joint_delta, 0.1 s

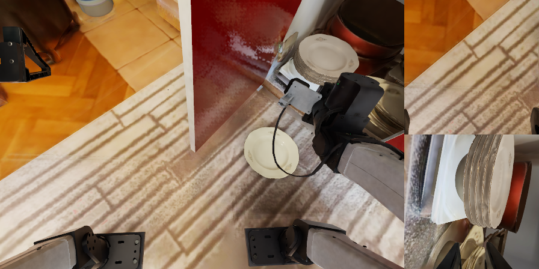R joints -11 73 28 18 15 -83, 353 -344 207, 79 -42 -45, 40 -21 89, 22. L joints 13 77 99 -84 6 11, 275 278 385, 48 0 -88, 2 -100 1, 98. Camera 50 -5 619, 42 -3 -91, -3 -100 2

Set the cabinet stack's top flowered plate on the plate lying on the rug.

R487547536529475484499
